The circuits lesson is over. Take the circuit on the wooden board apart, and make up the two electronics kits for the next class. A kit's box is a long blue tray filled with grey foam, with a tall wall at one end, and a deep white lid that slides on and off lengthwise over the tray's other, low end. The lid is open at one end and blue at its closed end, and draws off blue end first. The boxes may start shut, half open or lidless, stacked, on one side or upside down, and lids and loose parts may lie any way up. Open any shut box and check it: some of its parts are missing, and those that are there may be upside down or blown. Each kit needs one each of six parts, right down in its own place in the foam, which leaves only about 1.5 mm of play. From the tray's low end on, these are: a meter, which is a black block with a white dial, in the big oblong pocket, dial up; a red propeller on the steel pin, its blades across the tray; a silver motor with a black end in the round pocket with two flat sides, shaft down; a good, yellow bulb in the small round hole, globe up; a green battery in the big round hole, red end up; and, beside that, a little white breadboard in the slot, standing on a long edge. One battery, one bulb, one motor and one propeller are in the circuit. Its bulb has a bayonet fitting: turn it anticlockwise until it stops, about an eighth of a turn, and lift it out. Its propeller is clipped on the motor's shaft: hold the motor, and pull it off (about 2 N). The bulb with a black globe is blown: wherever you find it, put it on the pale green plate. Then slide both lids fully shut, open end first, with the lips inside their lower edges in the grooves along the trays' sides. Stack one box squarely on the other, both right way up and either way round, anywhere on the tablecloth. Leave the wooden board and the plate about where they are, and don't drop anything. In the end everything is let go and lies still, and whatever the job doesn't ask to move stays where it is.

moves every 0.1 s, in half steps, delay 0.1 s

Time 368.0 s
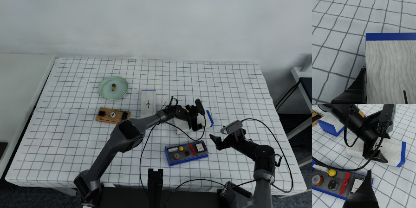C557 R570692343458564565585501553072 L565719370567573516523500403082

L494528496
L494528496
L494524496
L497516497
L499506498
L498504501
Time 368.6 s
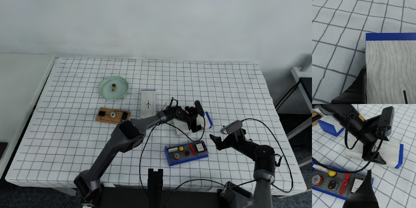C557 R570692343458564565585501553072 L564721369566574515523499403082

L498504501
L499504498
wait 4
L500502500500502500515
L498504501500502500515
L500502500500500500510
hold
L501494502
